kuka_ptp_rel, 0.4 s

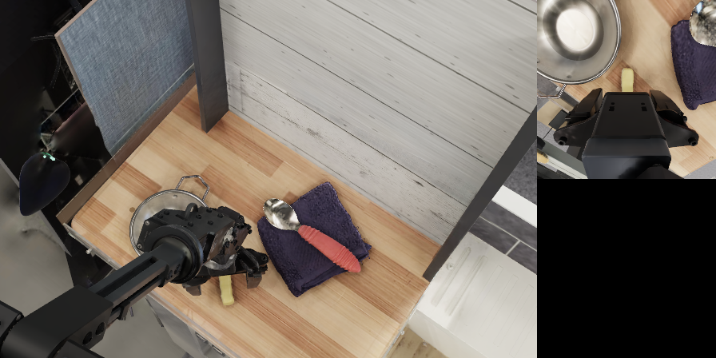R joints 10 8 40 1 41 -36, 251 39 31, -1 -1 -100, 69 -72 0, 55. Camera 99 -137 762, 35 26 -90, 60 -80 0

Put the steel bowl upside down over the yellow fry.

PTP_REL {A1 8.25, A2 -13.35, A3 6.10, A4 -26.89, A5 2.39, A6 41.06}
GRIP(55.9)
